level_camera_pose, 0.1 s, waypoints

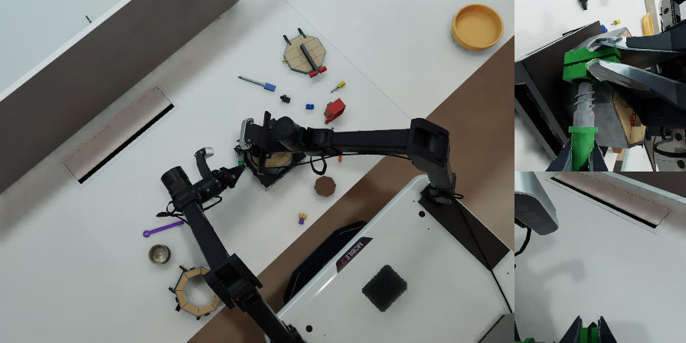R -67 1081 317, -87 48 11, 12 0 99, 14. L -71 1102 252, 72 38 58, 50 -86 -6, 14. Camera 1200, -2 98 22, 100 2 0
R483770329413548511512500599014 L482775313572538558550414494014

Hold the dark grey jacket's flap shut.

R483771328413549509510500599000 L483776313572539558550414496000
